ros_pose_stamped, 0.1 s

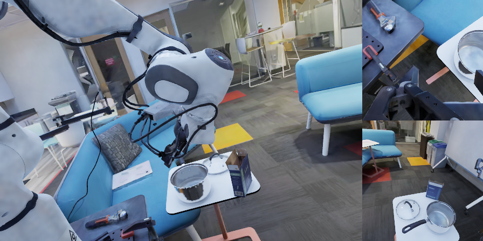R 358 119 319, -40 51 -76, 79 61 0, 74. Camera 312 -456 624, 16 93 -32, 92 -25 -28
pose: {position: {x: 0.3576, y: 0.1187, z: 0.3187}, orientation: {x: -0.413, y: -0.843, z: -0.150, w: 0.310}}
gripper: {position: 0.0737}

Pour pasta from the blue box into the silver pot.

pose: {position: {x: 0.3907, y: 0.1249, z: 0.2841}, orientation: {x: -0.499, y: -0.774, z: -0.209, w: 0.328}}
